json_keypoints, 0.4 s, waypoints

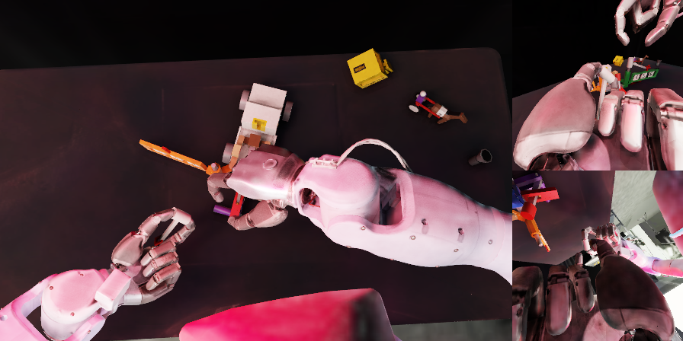R 333 59 230, -20 47 -86, -91 -40 -1, 29, tips -52 -69 199, -48 -106 199, -28 -75 101, -8 -76 93, 11 -84 84. L 329 145 185, 65 -70 28, -33 -60 -73, 31, tips -49 75 196, -47 116 195, -28 79 97, -7 80 91, 12 87 82. Camera 240 24 946, 20 -2 -98, -11 -99 0
{"right": {"points": [356.2, 2.9, 333.4, 355.1, 68.8, 230.1, 310.3, 49.0, 229.6], "thumb": [-51.9, -69.5, 199.1], "index": [-47.7, -106.4, 199.1], "middle": [-28.2, -74.6, 100.9], "ring": [-8.3, -75.7, 92.6], "little": [11.3, -83.9, 83.7]}, "left": {"points": [250.6, 228.9, 150.6, 320.6, 129.4, 166.1, 337.5, 160.0, 203.0], "thumb": [-48.9, 75.1, 195.7], "index": [-47.3, 116.0, 194.9], "middle": [-27.6, 78.8, 96.6], "ring": [-6.9, 80.2, 90.7], "little": [12.4, 86.7, 82.2]}}

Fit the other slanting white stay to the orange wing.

{"right": {"points": [355.5, 26.6, 321.1, 355.5, 87.0, 214.3, 309.8, 63.7, 213.4], "thumb": [-51.9, -69.6, 199.0]}, "left": {"points": [268.7, 238.8, 135.0, 323.8, 138.8, 173.0, 327.7, 149.2, 189.6], "index": [-47.3, 116.1, 194.9], "middle": [-27.8, 78.9, 96.4], "ring": [-6.9, 80.1, 90.8]}}
